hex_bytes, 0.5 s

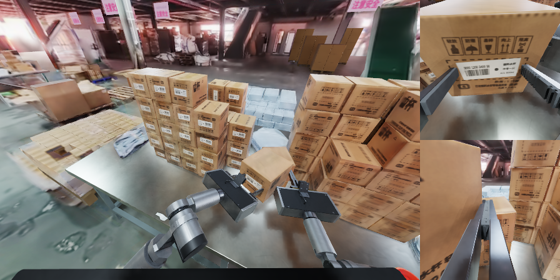R 321 441 386, 15 5 99, 99 0 -15, 0. L 154 437 336, 74 40 54, 59 0 -80, 77. Base. Head 0 36. Camera 754, 0 58 81, 100 0 0

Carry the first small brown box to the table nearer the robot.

69484C7C27F57FC804FFF6B786988F7F67D98052C9800800800800800
